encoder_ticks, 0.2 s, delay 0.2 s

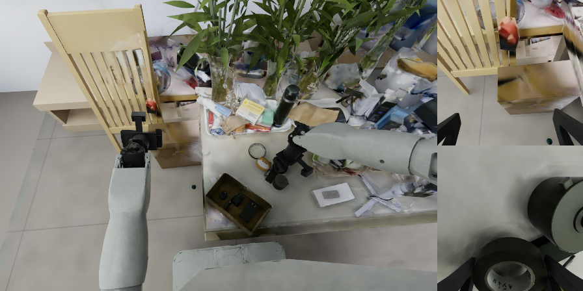R joints -51 -46 98 73 99 53 -6, 466 -256 450, -20 17 -96, -47 85 25, 64. L joints -6 9 0 -98 1 41 0, 596 288 611, 78 8 -62, -1 -99 -14, 89. Torso joints -445. Base. Head -6 63. Camera 162 52 1324, 44 -5 -90, -10 -100 1
1467,1529,3164,2874,3172,2651,1977,64,1982,2147,2047,936,2054,2511,2044,89,-445,0,0,2048,1981,2769

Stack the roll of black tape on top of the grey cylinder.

1468,1500,3139,2942,3135,2661,2090,57,1982,2147,2047,936,2054,2511,2044,89,-445,0,0,2048,1981,2770
